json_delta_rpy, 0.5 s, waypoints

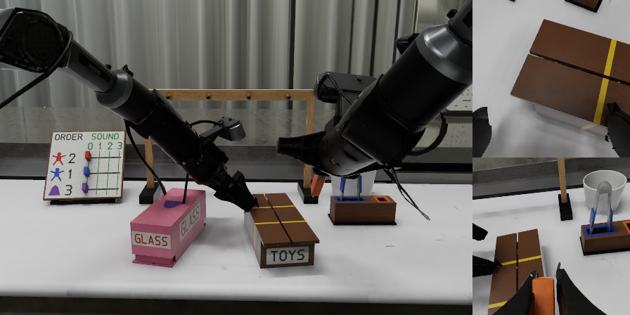R 335 -168 161, 91 9 -41, 4 -99 -12, 12. L 464 -36 61, 28 -62 -74, -89 -45 4, 84. Camera -271 -71 323, 97 5 -25, 5 -100 0

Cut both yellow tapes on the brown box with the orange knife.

{"right": {"position": {"x": 54.6, "y": -59.4, "z": 10.8}, "rotation": {"roll": 7.7, "pitch": 14.4, "yaw": 1.6}, "grip": 0.00}, "left": {"position": {"x": -14.6, "y": 26.0, "z": 63.8}, "rotation": {"roll": -5.6, "pitch": -3.4, "yaw": 16.9}, "grip": 0.88}}
